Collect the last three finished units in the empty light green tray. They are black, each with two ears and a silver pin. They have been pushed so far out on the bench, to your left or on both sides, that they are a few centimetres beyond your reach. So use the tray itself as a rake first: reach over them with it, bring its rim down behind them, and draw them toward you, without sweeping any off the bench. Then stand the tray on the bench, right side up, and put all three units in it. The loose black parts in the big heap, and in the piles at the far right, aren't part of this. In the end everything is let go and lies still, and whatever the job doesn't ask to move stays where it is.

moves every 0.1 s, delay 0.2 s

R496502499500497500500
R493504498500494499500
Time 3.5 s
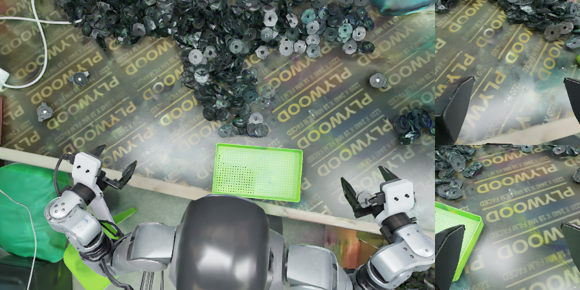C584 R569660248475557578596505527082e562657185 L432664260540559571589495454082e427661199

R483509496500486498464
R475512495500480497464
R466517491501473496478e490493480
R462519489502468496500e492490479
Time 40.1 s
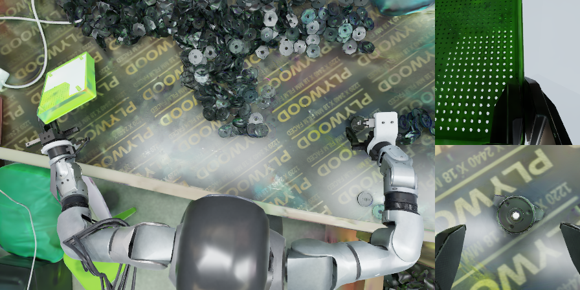C584 R588698280498579562600501502080e576641214 L376673290457505590410493458003e417649214

L509503477499504500498
L513500469500506500498
L514500468500508498498e498485478
L514500466501508498498e500487479
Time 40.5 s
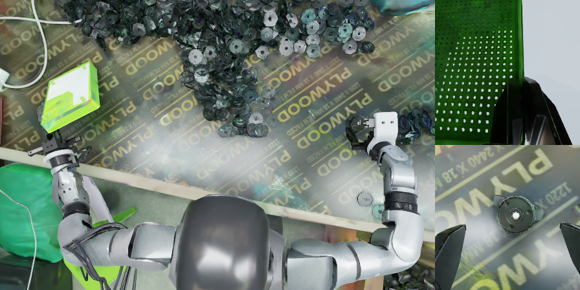C584 R588698280498579562600501502080e576641214 L378674282461505592408490461003e417648209

L512500465501508498498
L512500464501508499498
L510499464501508499498
L510499463501509499498
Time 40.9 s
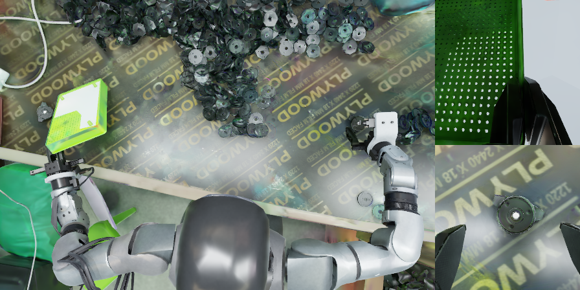C584 R588698280498579562600501502080e576641214 L382674269471506595405491471003e418644201

L509499462501509499498
L506499469501508500498
L502499475500505500498
L496498493
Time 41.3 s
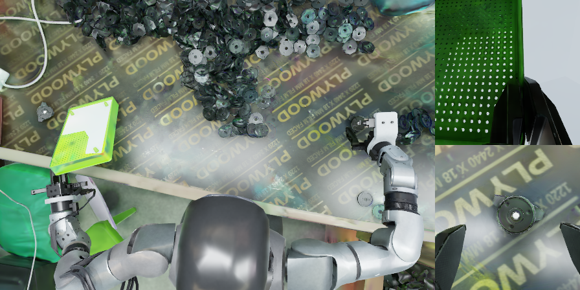C584 R588698280498579562600501502080e576641214 L386674257483504598402492483003e419643195

L490497506
L485489519
L483480524499497498498
L479471522499493498498
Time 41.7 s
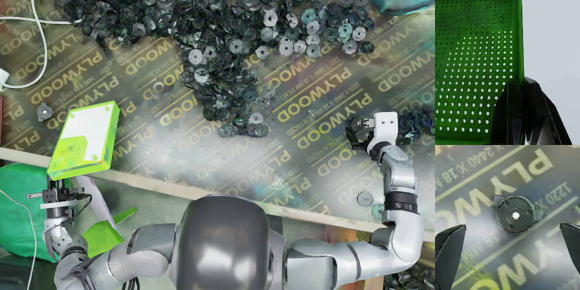C584 R588698280498579562600501502080e576641214 L385671259487503599401491487003e419641195

L477468519499490497498
L468477507500481498498
L459487498502474498498
L454497489501470498498
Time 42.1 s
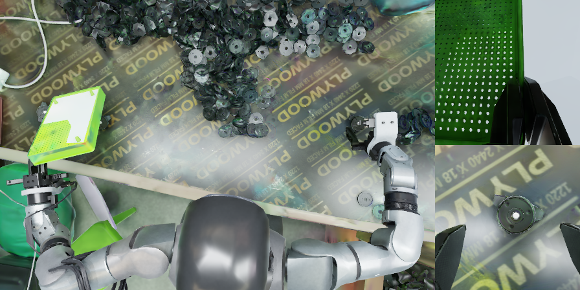C584 R588698280498579562600501502080e576641214 L377660267478505597403490478003e416634199

L453502486500470498498
L461511490499476499498
L468518493499483499498
L479522495497490499498
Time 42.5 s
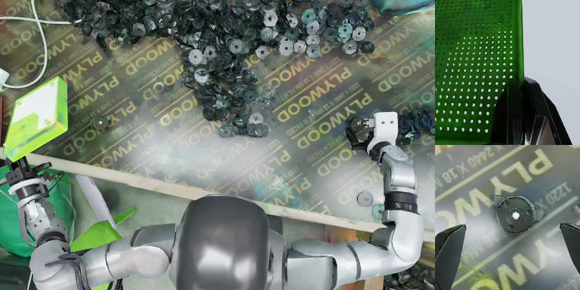C584 R588698280498579562600501502080e576641214 L363659266448502585415493448003e416634203

L485521495496495500498
L491517494495497500498
L495511494496498500498
L498507495496499500498
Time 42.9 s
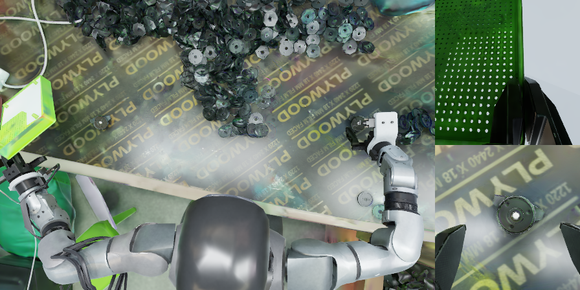C584 R588698280498579562600501502080e576641214 L358664266441502581420494441003e415639206

L498505496
L499504497
L499504497
L499503497
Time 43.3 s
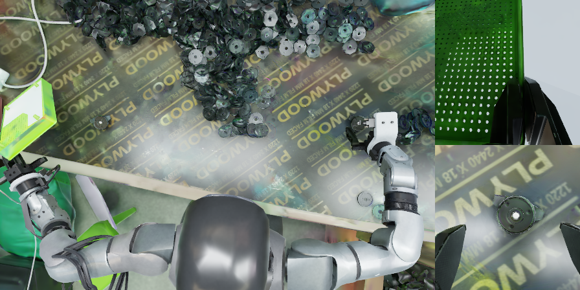C584 R588698280498579562600501502080e576641214 L358665266441504581419492441003e415640206

L499502499
hold
hold
hold
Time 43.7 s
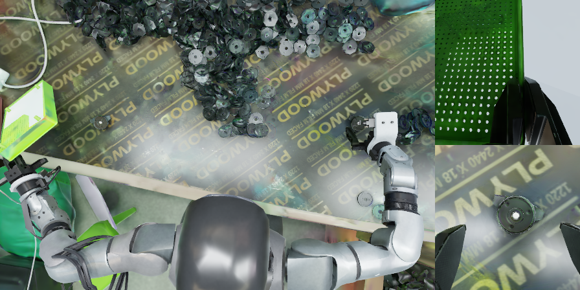C584 R588698280498579562600501502080e576641214 L357666265441505580420492441003e415640206

hold
L500505500
L500511499
L499521499500500499498
L499528498
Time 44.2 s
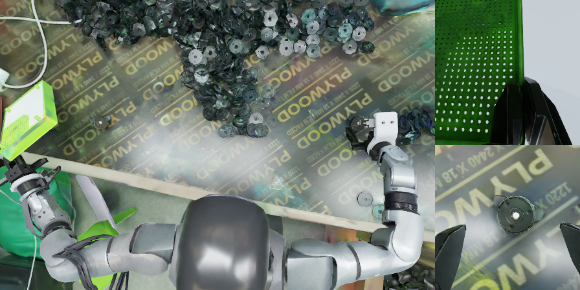C584 R588698280498579562600501502080e576641214 L357667265440504580420493440003e416643207

L500525497
L501518496497501501498
L506508489498503501498
L510503483499504501498
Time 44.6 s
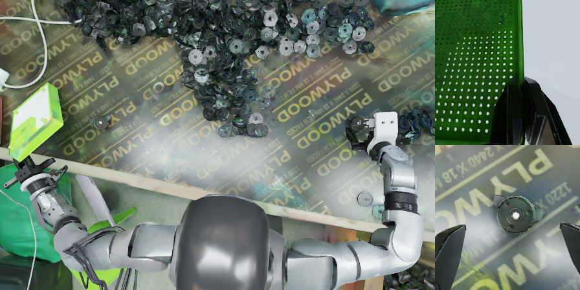C584 R588698280498579562600501502080e576641214 L357675265440505580420494440003e418649207

L516501474500506500498
L519503470501507498498
L520502467501508498498
L520500467501509498498
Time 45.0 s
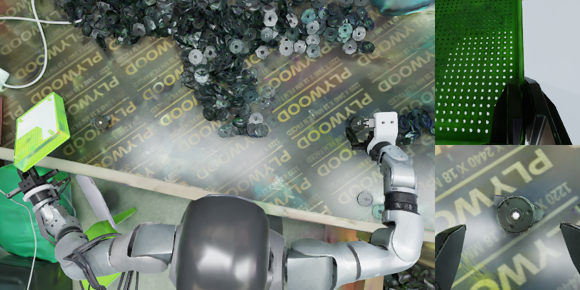C584 R588698280498579562600501502080e576641214 L361675256444505583417491445003e419648202

L519499466501510499498
L519499465501510499498
L517498464501510500498
L515497462501510500498
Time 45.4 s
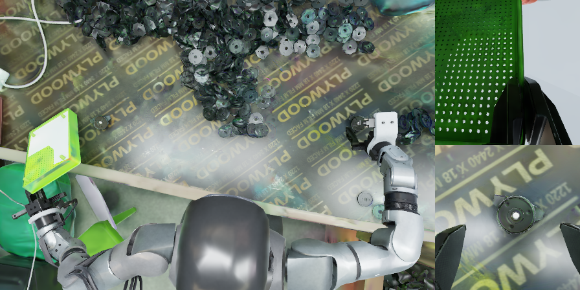C584 R588698280498579562600501502080e576641214 L368676244454505589411493455003e421647193

L510497470501508501498
L506497477500506500498
L495495496
L487493509
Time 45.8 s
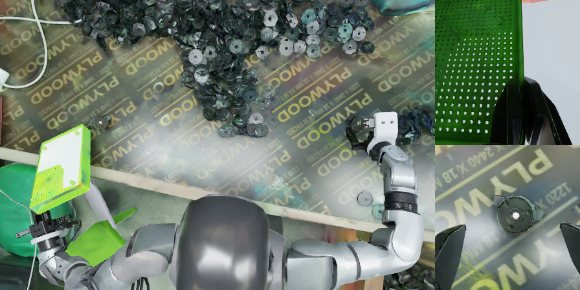C584 R588698280498579562600501502080e576641214 L372675233465504593407492465003e424648190

L480481519500498499498
L478470521500497499498
L476460525501497499498
L474456528503498499498
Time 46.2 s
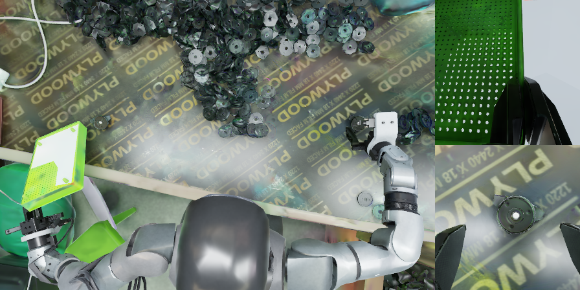C584 R588698280498579562600501502080e576641214 L367669239466505594406491466003e421645194

L475464522504499499498
L477473514504499499498
L485487503503498499498
L492495498
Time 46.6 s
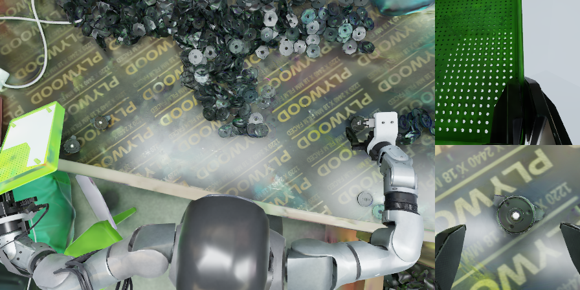C584 R588698280498579562600501502080e576641214 L359656249466501594406492466003e417639199

L497501496
L499501497
L500501498
L500501498
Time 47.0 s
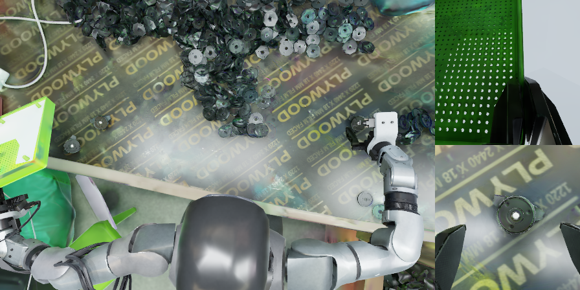C584 R588698280498579562600501502080e576641214 L357655249465500594407492465003e416640201

hold
hold
hold
hold
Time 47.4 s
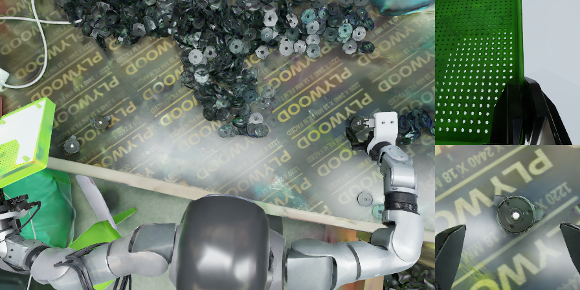C584 R588698280498579562600501502080e576641214 L357655249465501594407493465003e416640201

hold
L503500506500502498498
L506501513501503495498
L514502531502507489498
L520501546504510484498
L530503559504513478498
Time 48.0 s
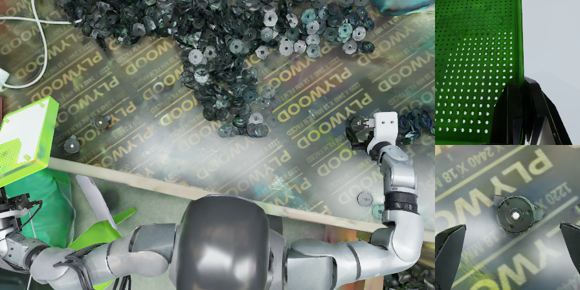C584 R588698280498579562600501502080e576641214 L359656253468502595405498468003e416639203

L536505564504514474498
L544507566503516472498
L548508563502516471498
L554512556499515471498
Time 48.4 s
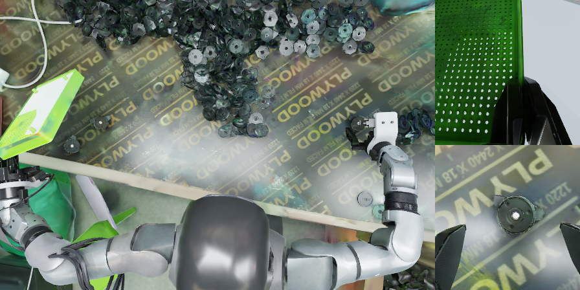C584 R588698280498579562600501502080e576641214 L371656275485504599405526485003e415636208

L558513552497515471498
L563513546496516472498
L565512542495516473498
L568515534492516473498
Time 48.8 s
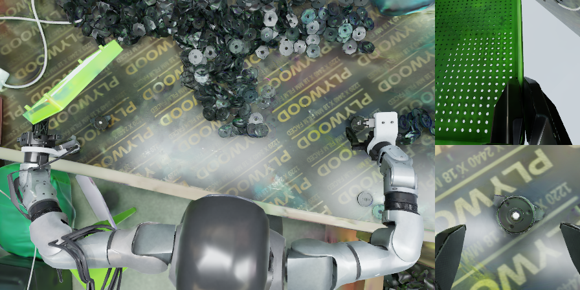C584 R588698280498579562600501502080e576641214 L390660294505507600418558500003e415637215

L572515531492516473498
L575517523490516473498
L578516518490516474498
L579513511488517474498
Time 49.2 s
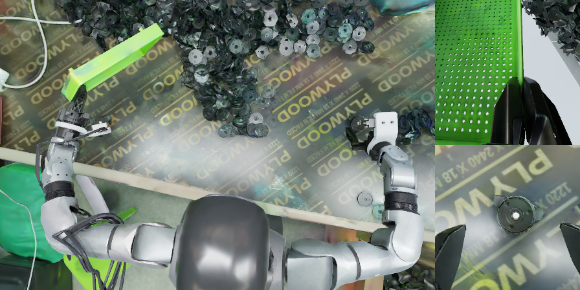C584 R588698280498579562600501502080e576641214 L413666305524512596442582505003e416641221

L579510507488516474498
L578506499487516475498
L577504493486516476498
L575501486485516477498
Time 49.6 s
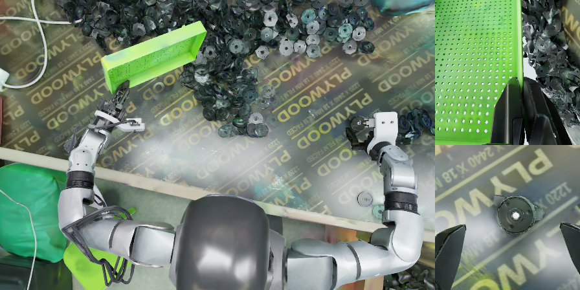C584 R588698280498579562600501502080e576641214 L439674307544517588471596496003e418648224

L574500481485515477498
L571499474483515477498
L567498470483515478498
L560499463481514480498
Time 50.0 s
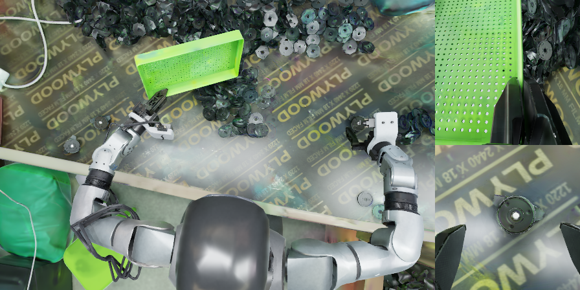C584 R588698280498579562600501502080e576641214 L462678300562521575495597476003e420653224

L557500458480514481498
L551499453478514482498
L547497451478513483498
L540495446477513485498e501505483
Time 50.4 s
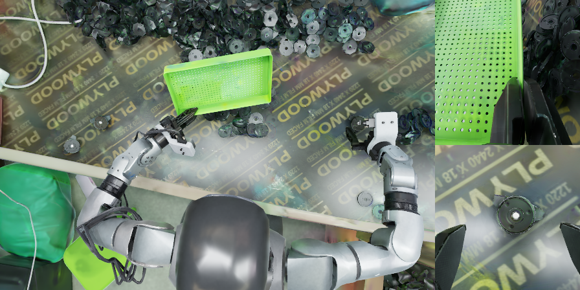C584 R588698280498579562600501502080e576641214 L480682286576525559510586450003e421657220

L535493443476513485498e500502481
L527489442476513487498
L521485443477512488498
L513490440475512490498
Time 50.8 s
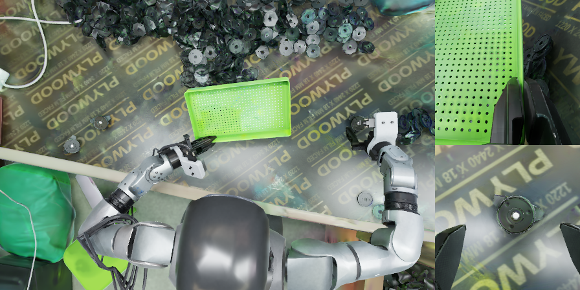C584 R588698280498579562600501502080e576641214 L490684266586530540514562423003e421656214

L507494439474512491498
L500502442475511494498
L497508445477510495498e498488484
L497516457482507502498e500494487
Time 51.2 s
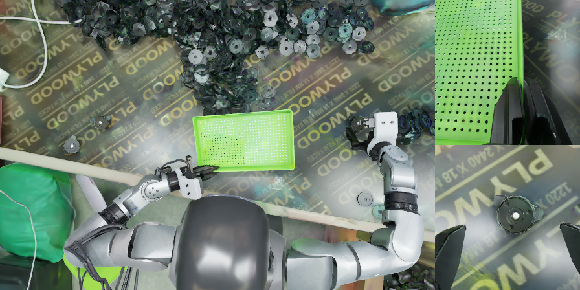C584 R588698280498579562600501502080e576641214 L489687246591536519508531405003e418650209

L497521468486504509498
L500522482493502516498
L503520488497501519498
L505512495500501514498
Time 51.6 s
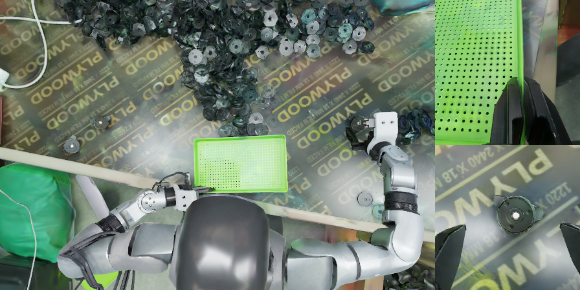C584 R588698280498579562600501502080e576641214 L486696234587549507502510401003e417647206

L505506497501501510498
L507499498502501503498
L508495498
L508493498502502497498
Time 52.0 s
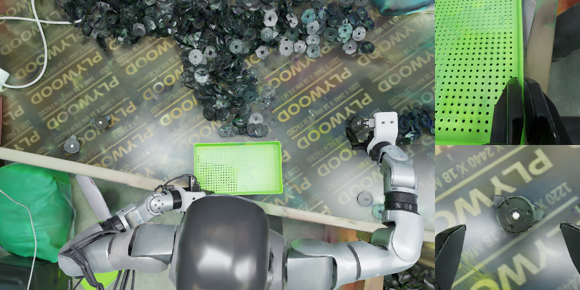C584 R588698280498579562600501502080e576641214 L486701233577563507502509400003e417647206

L507493499502502497498
L507493499501502497498
L507493499501502497498
L507494498501502497498
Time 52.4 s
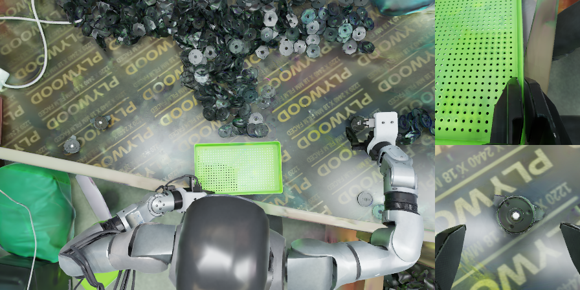C584 R588698280498579562600501502080e576641214 L486701233577563508502509400003e418648206

L504496498
L502497499
L502498500
hold
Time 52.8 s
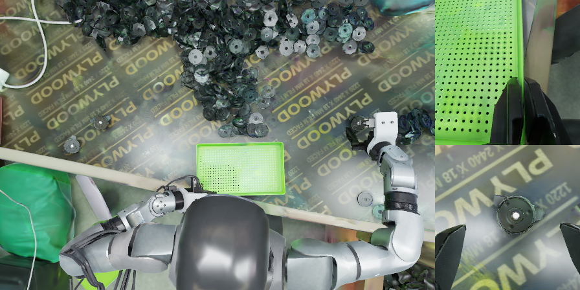C584 R588698280498579562600501502080e576642214 L487700233579561507501510401003e418648206

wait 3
R501504502500506500500 L500504501
R501507505500511500500 L500507501
R502513510500519500500 L499513501
R502517513499524500500 L499515501500500501498
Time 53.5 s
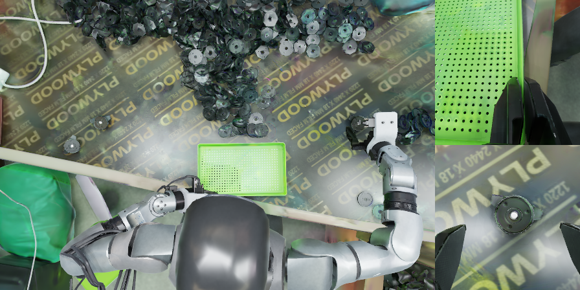C584 R589700281502579562600500496080e575643215 L488700233579561507501511401003e418649206

R505521513499520500500 L499512500
R507521512499513500500 L499509499
R508517508499506499500 L497507499
R506513504 L496506500
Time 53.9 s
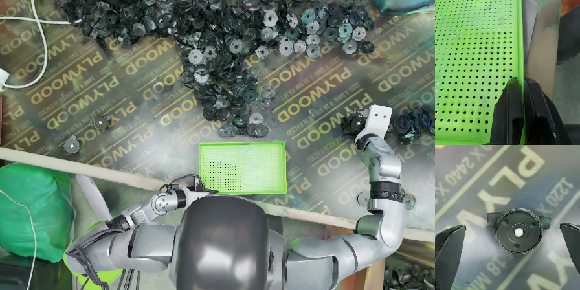C584 R589706287515579560597502474080e572649220 L489703234580560507501511401003e419652206

R503508501 L496505500500500503537
R499504501 L496505500500499503537
R498502501 L497504500499500502526
R497501501 L498502499499500501507
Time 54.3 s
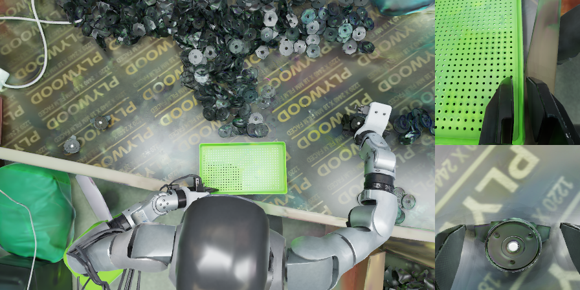C584 R591709287518579559596500471080e570651223 L488704234579561508501512401032e419652206

R497501501 L498502499
R497501501 L498502499
R497501501 L498502500
R498500501500499500460 L499502500
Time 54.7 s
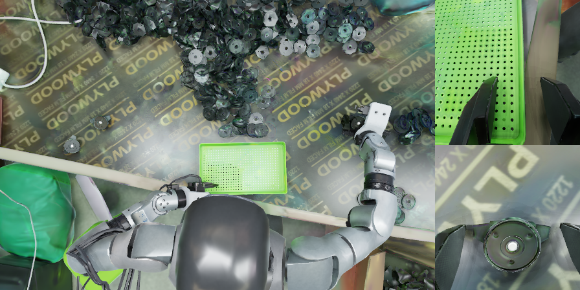C584 R591709287518579559596500471080e570651223 L488704234579561508500512401039e419652206

R498500501500499500460 L499501500
R499500501500499500460
R500500500500500500460
R500500500500500500460
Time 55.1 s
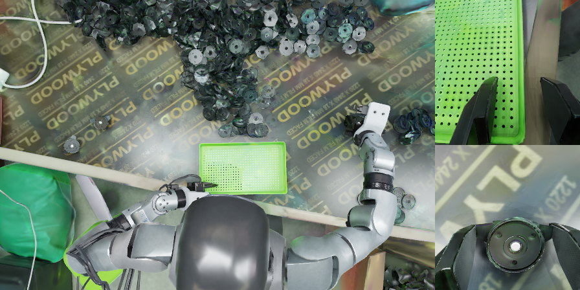C584 R591709288517579559596500472060e569651223 L488705234579561508501512401039e419652206

R500500500500500500460
L499492500500500497500
L498485500500500493500
L491472504500498487540
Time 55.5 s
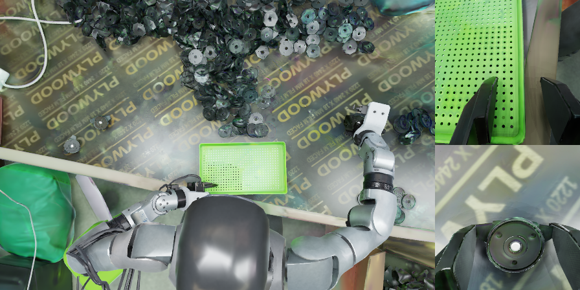C584 R590709288517579559596500473060e569651223 L487704233579561507500511401039e419650206

L485463510500496483540
R500493500 L466468526499486487528
R500486500 L453477541498478493509
R496473498500498501490 L440487552497471499500
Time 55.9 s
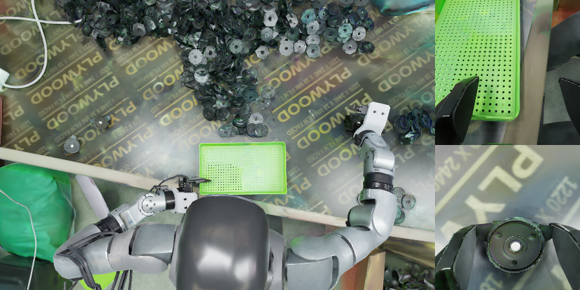C584 R590709288517579559596499473060e570650223 L481696234586551509507507400079e416642206

R493463496500496501490 L435492558497468502500e499484497
R478467491500486501490 L431495559496466504500e500491496
R464476487500478502490 L428496559495466505500
R453487483500470502490 L426498554493466506500
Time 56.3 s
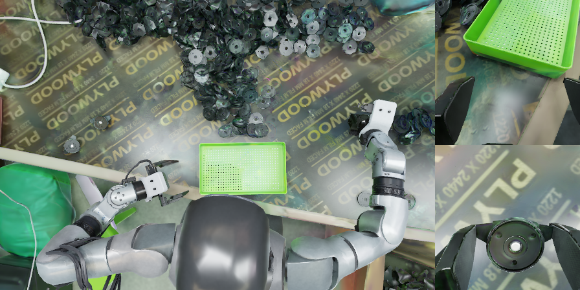C584 R589698286514579559598498479060e573645219 L459694251577554535542500409081e415634207

R446491482501466502490e506491478 L426498550492465506500
R445493482502464501490e504493481 L425498543492463507500
R448492482502464500490 L425498538491462507500e499498507
R449490481503464499490 L425498536491461507500e500501510
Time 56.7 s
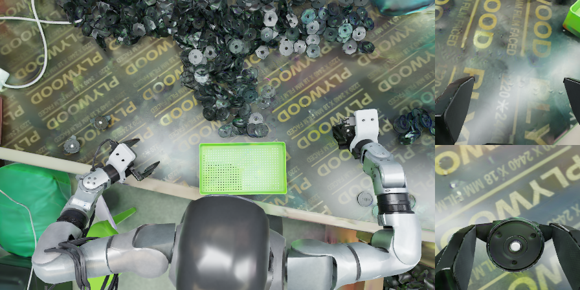C584 R571696278488580558598502517060e576640212 L435694267554564554574495433081e414632209

R447494476502464500490 L424498535491461507500
R446497471501464500490 L430502529491464507500
R446497470501464500490 L436507521492467506500
R446497467500464500490 L455512509493477504500
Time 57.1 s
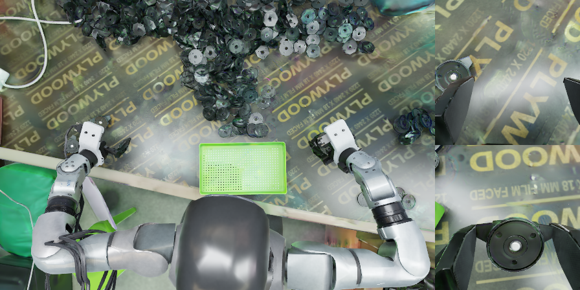C584 R553693271463578550582502558060e577637208 L411694281522573564596497471081e414633215

R445498465499463500490 L470514499494486503500
R447499465500464500490e498509506 L483510494495493502500
R449501465500466499490e497515509 L489503498498497502500
R459507470499472499490 L493498501
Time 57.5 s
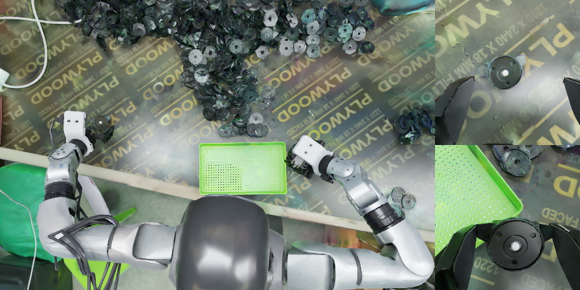C584 R533692261444577530548501588060e577637210 L401698283508578562600497491081e415636220

R469512476499478498490 L495495504
R484515483498488499490 L496495504
R494514489498494499490 L496495504
R499509495 L496495504
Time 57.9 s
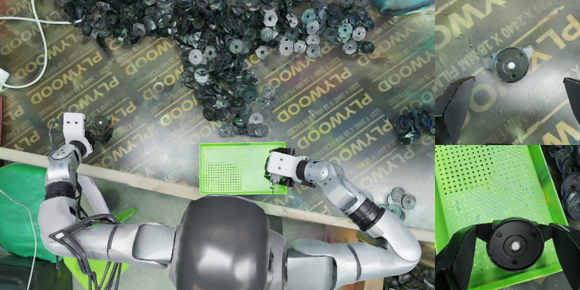C584 R520694253438578513521501598060e576642213 L400699282507579561600498491081e415636220

R500506497 L497496503
R500502498 L499497503
R499501498 L500498502
hold
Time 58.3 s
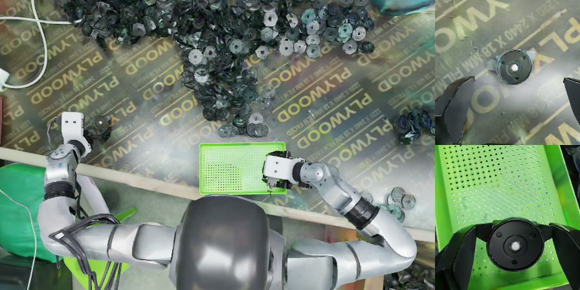C584 R520696252439578511520501598060e575644213 L399698283506578562600499492081e415636220

hold
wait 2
R500507498 L500505502500495500500
R500513498 L500509504500490500500
R501520499 L500518507500482500500
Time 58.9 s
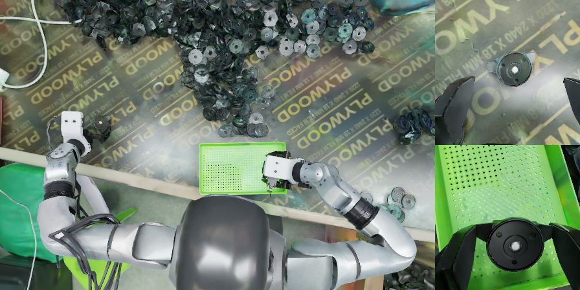C584 R520696251438578511519502598060e575645213 L399698283505578562600499493081e415638220

R502524500 L500525508499477499500
R502519500 L500526510499483499500
R502513500 L498524509498490500500
R501506500 L494519504497496501500
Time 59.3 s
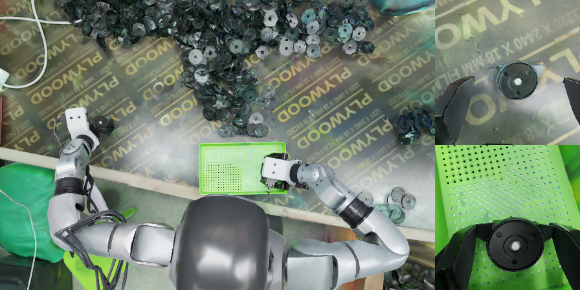C584 R520703251438578510519502598060e574648213 L400704289492577564599497515081e416644222

R500503500 L495515501497498501500
R501501500500501500516 L497509498
R501500500500501500516 L501506498
R500500500500500500513 L502503499
